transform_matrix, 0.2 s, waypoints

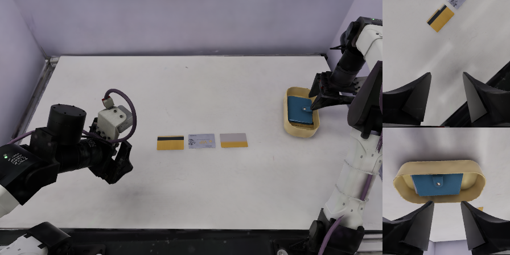R 421 -402 95, -3 2 -100, -98 21 3, 48. L 197 162 151, 54 -53 -66, -70 -71 0, 60. Camera -123 2 705, 59 -2 -80, -3 -100 0
right matrix: -0.207 -0.978 -0.030 0.421 -0.978 0.207 0.020 -0.402 -0.014 0.034 -0.999 0.095; gripper: 0.048
left matrix: 0.473 -0.699 0.536 0.197 -0.460 -0.715 -0.526 0.162 0.751 0.002 -0.660 0.151; gripper: 0.060

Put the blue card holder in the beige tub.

right matrix: -0.210 -0.978 -0.006 0.375 -0.978 0.210 0.009 -0.392 -0.008 0.008 -1.000 0.152; gripper: 0.054
left matrix: 0.476 -0.698 0.536 0.197 -0.460 -0.716 -0.525 0.162 0.750 0.003 -0.662 0.151
